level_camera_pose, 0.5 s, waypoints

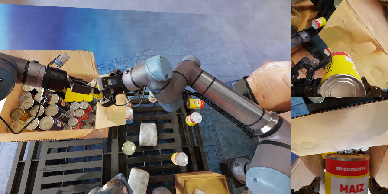R -152 530 247, -73 68 5, -12 -5 -99, 88. L -167 504 248, 78 61 9, -53 59 60, 73. Camera 1102, 7 92 39, 100 -7 0
R462632312427568505488495401088 L458626312578561509447559560073

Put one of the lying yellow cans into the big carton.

R488625313435576504489496401088 L438626319561578516429544554033
